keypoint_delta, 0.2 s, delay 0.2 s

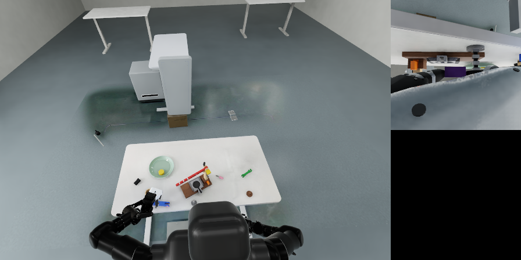R 55 1179 304, -44 50 75, -86 0 -50, 22, tips -26 117 185, -32 165 206, -38 125 157, -59 130 148, -79 136 140. L -275 1194 377, 7 97 -23, 8 22 97, 27, tips 10 117 196, 12 178 203, 23 127 151, 45 133 146, 66 138 140. Camera 1238, -2 76 65, 100 2 0

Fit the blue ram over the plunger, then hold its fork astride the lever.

R500500500481500489519500511t500500500l500500500 L501504499503505526498494476t500493500i499510499
